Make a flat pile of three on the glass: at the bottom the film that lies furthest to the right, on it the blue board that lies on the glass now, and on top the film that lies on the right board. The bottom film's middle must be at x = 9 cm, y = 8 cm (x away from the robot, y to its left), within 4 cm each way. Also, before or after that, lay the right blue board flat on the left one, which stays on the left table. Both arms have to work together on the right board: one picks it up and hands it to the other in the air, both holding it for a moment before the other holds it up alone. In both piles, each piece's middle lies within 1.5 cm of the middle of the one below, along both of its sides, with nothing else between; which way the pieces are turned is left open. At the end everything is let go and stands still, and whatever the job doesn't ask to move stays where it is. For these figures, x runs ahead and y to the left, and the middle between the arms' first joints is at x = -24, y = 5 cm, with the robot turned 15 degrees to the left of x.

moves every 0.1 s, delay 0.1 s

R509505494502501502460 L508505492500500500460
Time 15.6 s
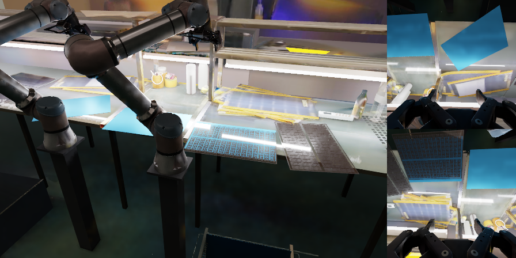C530 R516584578517587547404504528088 L347585635515587548404501530087

R519509489504502504460 L516510485500500500460
R538518478507505508460 L532521470501501501460
R553526469510506512490 L545530457
R567532461513508515472 L555538446503502503467
R576536455515509517486 L561544439504503504482
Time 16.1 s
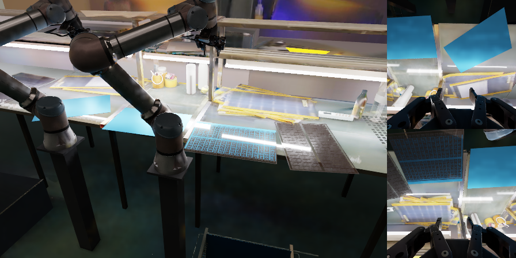C530 R525589572513585551405495532047 L356591627515587547405500530048

R581539452517510518500 L563549436507504506500
R584540449518511519500 L564552434509506507500
R585541448518511519500 L562555434512508510500
R585541447518511519500 L560557434515509512500
R585542447518511519500 L557560434518512515500
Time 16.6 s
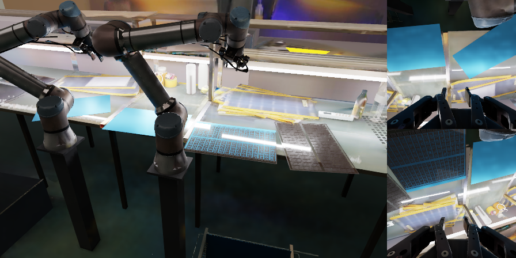C530 R548600559503577563412473538045 L373605609511585552406491534044

R585542446518511519500 L554562434521513517500
R585543446518511519500 L548564435525516520500
R584543445517511519500 L544566437527518523500
R584544444517511519500 L536565442529519525500
R583544444517511520500 L530563446530520526500
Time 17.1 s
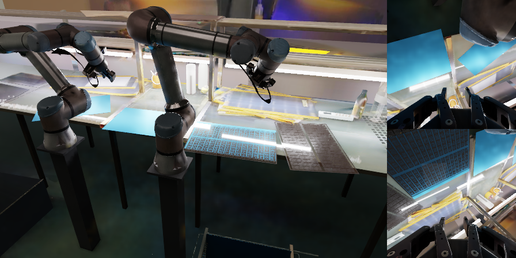C530 R573613544497564576424449540045 L389625589503573568416465542044

R582545443518511520500 L522560452530520527500
R582546443518511520500 L517557457530520528500
R581547442518511520500 L511554462530520528500
R581547442518511520500 L508552465530520528500
R580548441518512520500 L504550469530520528500
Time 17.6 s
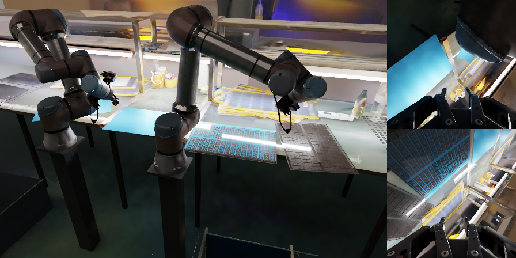C530 R600627525494546588444425535045 L397645573502547588443428540044

R579549440518512521500 L502548471530520528500
R577550438518512521500 L499546474530519529500
R575551437518511521500 L497545476530519529500
R572553435518511521500 L495543479529519528500
R569554433518511521500 L493541480528519527500
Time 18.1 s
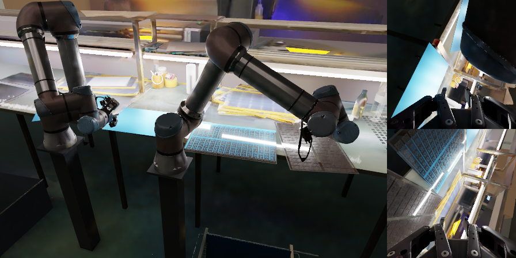C530 R621640509497530595463411526045 L397658565510522597472407524044

R563556430519512521500 L493535484524516524500
R558558427519512522500 L494529487521514520500
R542559424519512521500 L496520492515509514500
R527560422518511520500 L497512495509506509500
R507552432514509516500 L499507497505503505500
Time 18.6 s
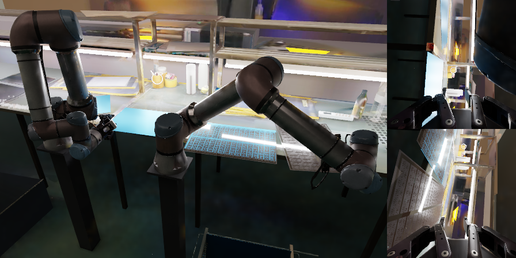C530 R640657487504510599487401511045 L395668561523502597497400503044

R492543443511507512500 L499503498502502502500
R489529462507504508500
R490518476504502505500
R494510487502501503500
R497505494
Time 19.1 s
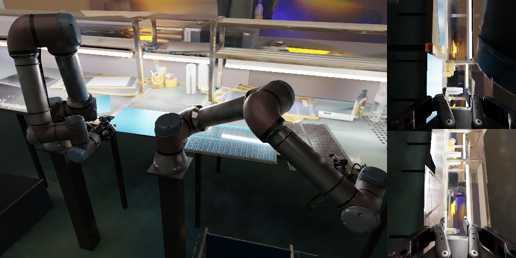C530 R639669472510500599500400500045 L395669560525500597500400500044

R498503497
R499502498
R499502499
R499502499
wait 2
R500512500 L500511501
R500522501 L500521501
R500538502 L500538501
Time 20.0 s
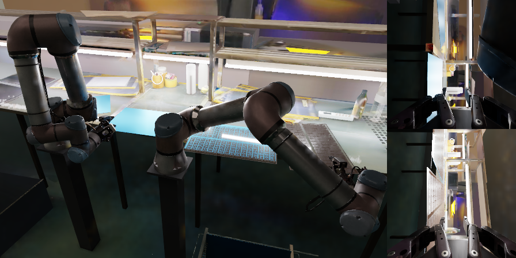C530 R639670471510500599500400500045 L395670560525500597500400500044

R501551503 L500551502
R502553511 L502552509
R503550519 L504550516
R503537526 L506537523
R503525531 L507525528
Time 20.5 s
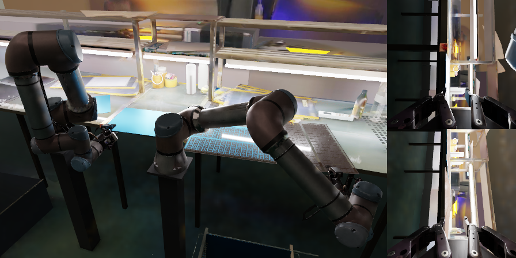C530 R639683473510500599500400500045 L395683561525500597500400500044

R503514530 L507514529
R503507529 L507507528
R503503521500500500460 L505503521500500500460
R502500514500500499460 L503501514500500500460
R502498508500500499460 L502500508500500500460
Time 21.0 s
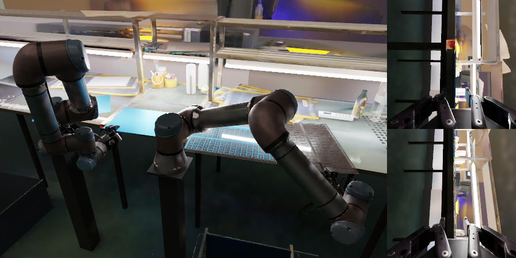C530 R640689481510500599501400500045 L397688569525500597500400500044

R501498504 L501500504
R501498502500500499470 L501500502501500500465
R501497502500500500484 L500500502501500500480
R501486501500500500495 L500489501501500499494
R501474501500500500495 L500478501501500497495
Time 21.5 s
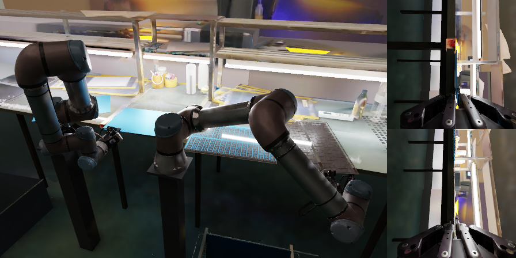C530 R640689483510500599501400499004 L398688571525500597500400500004

R498457503499499500500 L500465502501499495500
R495444505499498499500 L500455504501497493500
R478441518499493499500 L500447510501493489500
R462443529499487499497 L500441515500490485496
R443454544498481498497 L500439520499486482496
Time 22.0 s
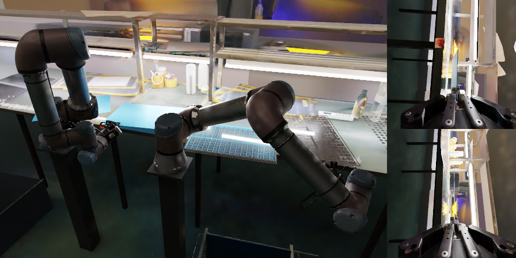C530 R638677484508500600500400500003 L397677572523497597494400499003

R428464554498477498497 L500438525499483480496
R419474560497474498497 L500442526498483480496
R413480563497473498497 L499446525498483481496
R409484564497474498497 L499461519499487486496
R408486564497474498497 L499474513499492491496
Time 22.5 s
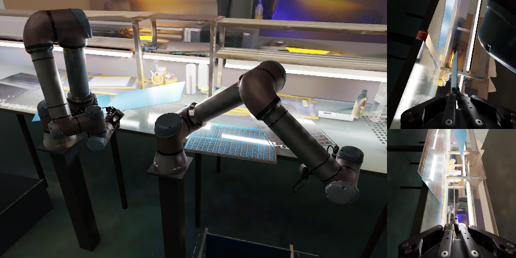C530 R617667500485502599499400502003 L397660578506496600475403498003

R406488564497476498497 L500485508500495495496
R406489563498477498497 L500492504500498497496
R405490562498478498497 L501496502
R404491561498478498497 L501498501
R404492561498479498497
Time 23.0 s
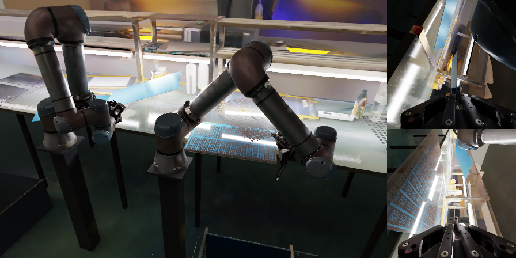C530 R586663521459505591496400504003 L397655581500496600469405496003

R404493561498479498497
R404494560498480498497
R403495559498480498497
R402497557498479498497
R402498556498478498497
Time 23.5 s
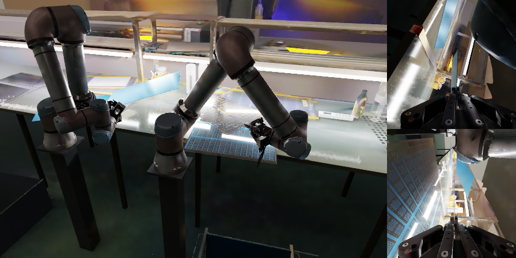C530 R557661540440507580493400504003 L397655581500496600469405496003

R401500555498477498497
R401502554497476498497
R400504552497475498497
R399505551497474498497
R398508549497473498497
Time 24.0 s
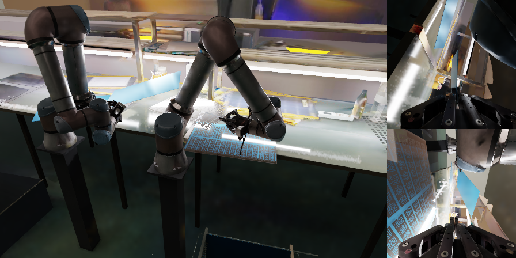C530 R528662557423510562491401505003 L398655581500496600469405496003

R398509548497472498497
R399511545497471498497
R401513543498471497497
R414512536498474498497
R427511530498478498497
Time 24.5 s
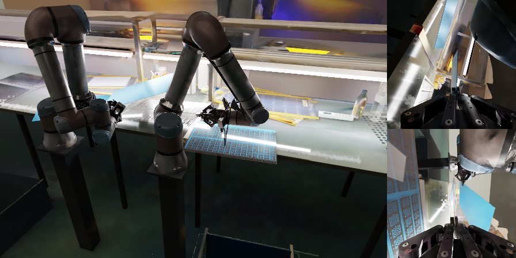C530 R501665570409513539488401505003 L398655581500496600469405496003

R449508520499485498497
R468505512499490499497
R482503506500495500497
R491501503
R496501502
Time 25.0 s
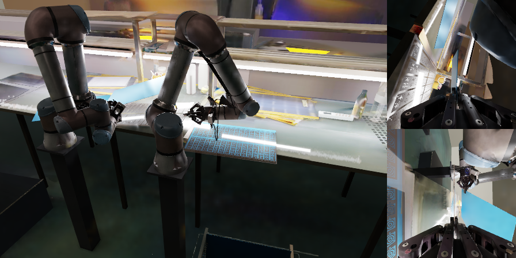C530 R486667576404515525485401504003 L398655581500496600469405496003

R498500501
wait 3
R500505500
R500511500
R500515500
R500518500
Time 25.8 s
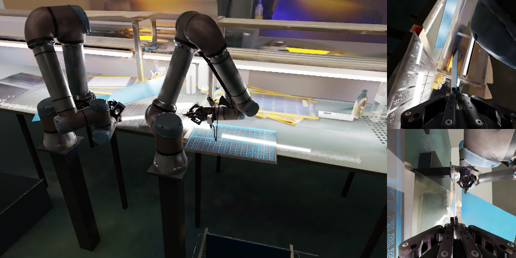C530 R485669576404515524486401504003 L397655581500496600469405496003

R500515501499500495532
R499511501498500491532
R499509501496500484532
R498508501495500478532
R498512501493500474519
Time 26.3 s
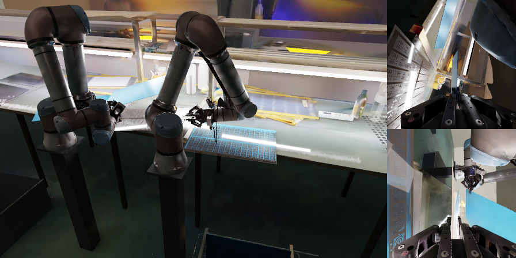C530 R485672576405521524479402505023 L397655581500496600469405496003

R497515501493500472505
R502520500493500471500
R507524499493500471500
R519520496495500477500
R530514493496500483500
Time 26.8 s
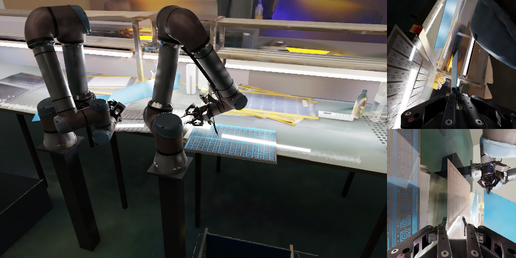C530 R485678576416551520451414512035 L397655581500496600469405496003

R541501490498500490500
R550490488499500494500
R550482489499500497500
R547477489
R534482492
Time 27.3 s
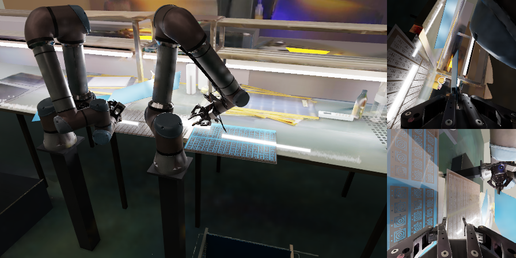C530 R496678573421558519444419514035 L397655581500496600469405496003

R522487495
R513492497
R507496498
R504498499
R502499500
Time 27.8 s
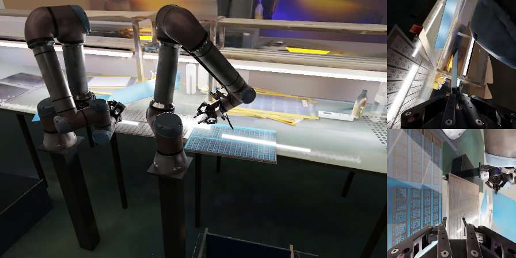C530 R503674572421558519443419514035 L397655581500496600469405496003

R502499500
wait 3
R508493493502505501510
R515487485504509502510
R528478469507518504510
R537471455510526506510
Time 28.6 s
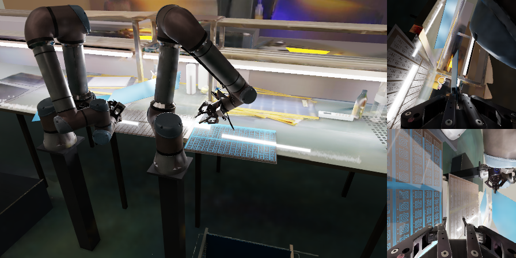C530 R505673570421558522444418515040 L397655581500496600469405496003

R545469440513532507500
R549469429515537508500
R549473420516539509500
R548478413516540509500
R544485409516541509500 L500504494499502504497
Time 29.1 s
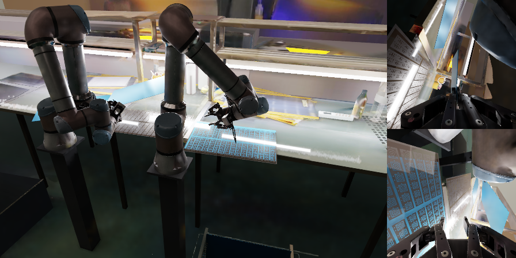C530 R518664552430547554457412520045 L397655581500496600469405496003

R541491407516541509500 L501508489497505508496
R536497412516541509500 L503516480495508513496
R532502417516541509500 L505523474494511517496
R527506426517541510500 L508531468493514521496
R524509433517541510500 L511537464492515523496
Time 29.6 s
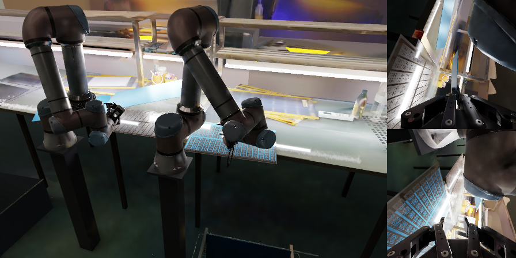C530 R531662525457530585475405520045 L398658577506500600478403501003

R521512441517541510500 L512542465493514521497
R520513447517541510500 L512546468493513519496
R518515453516541509500 L509545477495509513496
R516516458515540509500 L506542485497506509496
R513515466513535508500 L503537492498503505496
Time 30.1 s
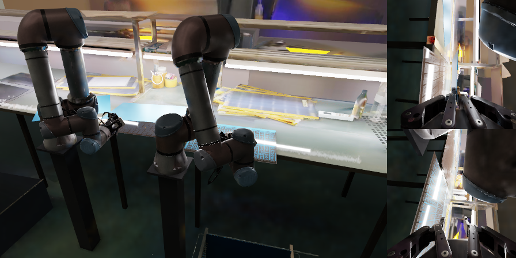C530 R538665507495511599492401510045 L402671567519509598499400510003

R510513473511529507500 L502532496499502503496
R507509482508520505500 L501522499495501502531
R504506489505513503500 L501513500491500502531
R502503494503507502500 L501506502484500504531
R501502497502503501500 L501501502479500504531
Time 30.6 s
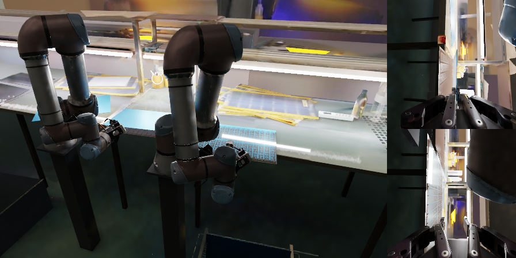C530 R541669499523501597500400501045 L402679566521515597503401515012

L501500504474500505523
L501500505472500506508
L501502504470500506500
L501505502470500506500
L498505490474500505500
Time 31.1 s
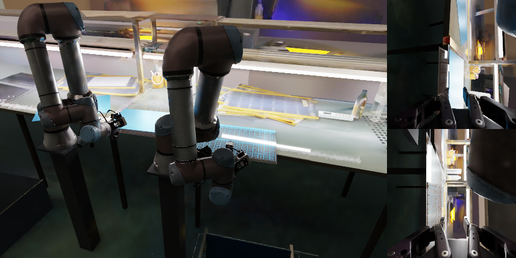C530 R541669499524500597500400500045 L402680567519540590508408539035

L495504478479500504500
L493494467486501502500
L492485460491501501500
L493475463495501501500
L494467469
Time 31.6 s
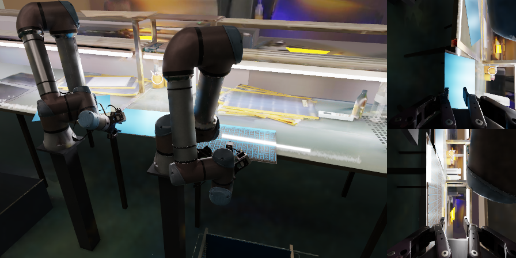C530 R541669499524500597500400500045 L401678559517558580512418557035

L496473480
L498480488
L499488493
L500494496
L500497498
